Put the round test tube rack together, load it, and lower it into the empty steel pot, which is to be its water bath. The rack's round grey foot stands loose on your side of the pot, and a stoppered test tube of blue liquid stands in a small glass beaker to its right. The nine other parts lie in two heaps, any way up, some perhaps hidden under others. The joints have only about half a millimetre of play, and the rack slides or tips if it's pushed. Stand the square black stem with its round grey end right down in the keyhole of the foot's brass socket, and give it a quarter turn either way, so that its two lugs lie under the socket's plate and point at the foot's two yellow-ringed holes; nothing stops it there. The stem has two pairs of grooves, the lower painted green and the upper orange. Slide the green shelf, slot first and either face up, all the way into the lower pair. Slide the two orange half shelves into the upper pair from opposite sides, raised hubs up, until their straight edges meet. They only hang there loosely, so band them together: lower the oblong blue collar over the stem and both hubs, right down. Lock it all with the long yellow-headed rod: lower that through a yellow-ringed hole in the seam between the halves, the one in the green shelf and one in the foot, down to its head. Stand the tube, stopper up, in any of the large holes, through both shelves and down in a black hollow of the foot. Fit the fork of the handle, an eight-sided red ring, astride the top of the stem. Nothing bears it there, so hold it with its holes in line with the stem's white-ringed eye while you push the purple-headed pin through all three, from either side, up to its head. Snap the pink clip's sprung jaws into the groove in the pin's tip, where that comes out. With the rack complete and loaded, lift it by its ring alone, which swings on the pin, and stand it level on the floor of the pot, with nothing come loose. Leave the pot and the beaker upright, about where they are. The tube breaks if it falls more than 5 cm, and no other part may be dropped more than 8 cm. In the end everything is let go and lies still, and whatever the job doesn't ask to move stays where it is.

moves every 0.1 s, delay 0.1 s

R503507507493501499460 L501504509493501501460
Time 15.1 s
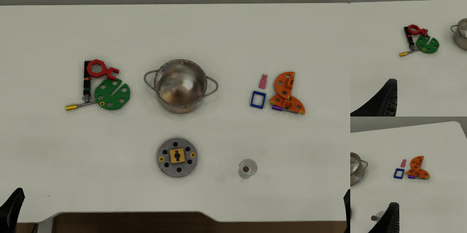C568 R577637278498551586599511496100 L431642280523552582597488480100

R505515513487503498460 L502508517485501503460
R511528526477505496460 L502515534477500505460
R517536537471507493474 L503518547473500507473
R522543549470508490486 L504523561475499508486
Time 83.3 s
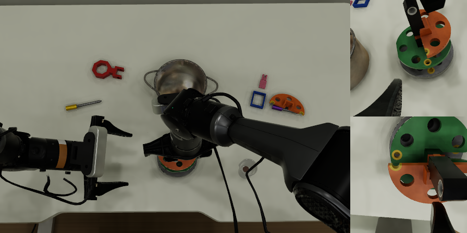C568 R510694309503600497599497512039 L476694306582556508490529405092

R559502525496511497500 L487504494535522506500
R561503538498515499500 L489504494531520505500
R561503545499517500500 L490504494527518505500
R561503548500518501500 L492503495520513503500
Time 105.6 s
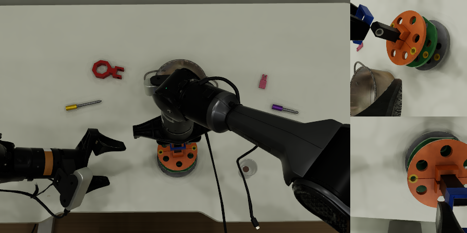C568 R503687315499600500600501508031 L471694305582556511459571443092

R502509500
R502508500
R501505500
R501502500
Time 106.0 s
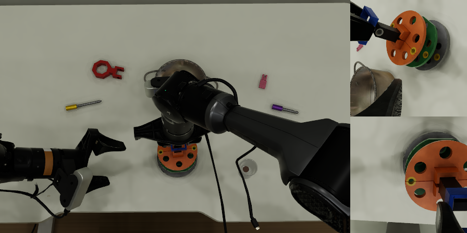C568 R504688315501600500600499509031 L471694305582556511459571443092

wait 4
R499502500
R499505500
R499511500501500500500
R499515499
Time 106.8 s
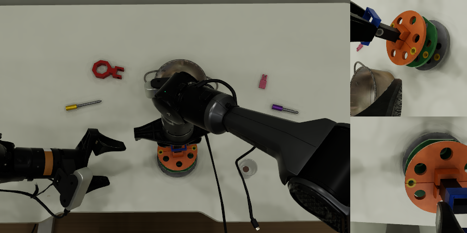C568 R504690315501600500600499509031 L471694305582556511459571443092

R499513500
R499511500
R500510501
R500510501
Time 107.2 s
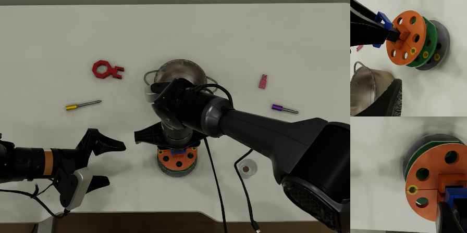C568 R504694314501600501600499509031 L471694305582556511459571443092

R500510500
R500510501
R500510501
R500509501
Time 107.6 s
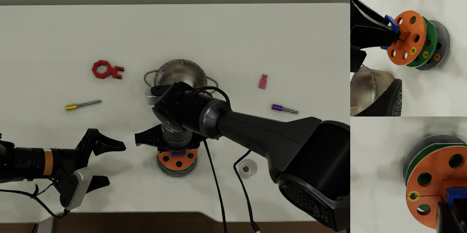C568 R503697314501600501600499509031 L471694305582556511459571443092

R501506501
R501502500
hold
hold
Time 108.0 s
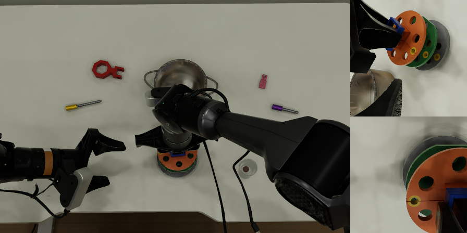C568 R503699314501600501600499509031 L471694305582556511459571443092

hold
R500502501
R500504502
R500507501
R500509501
R501507501
R501507501
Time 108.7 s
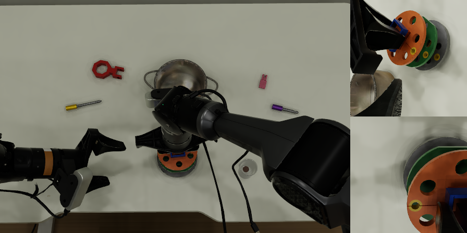C568 R503700314501600501600499509031 L471694305582556511459571443092

R501507501
R500506500
R500504500
R500502500
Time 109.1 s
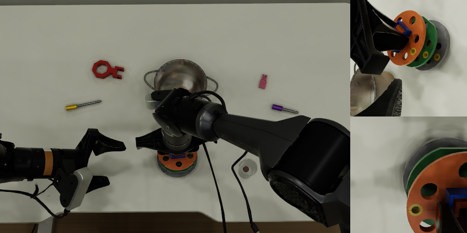C568 R503702314501600501600499509031 L471694305582556511459571443092

hold
hold
R501501501499500500514
R500501500499500500510
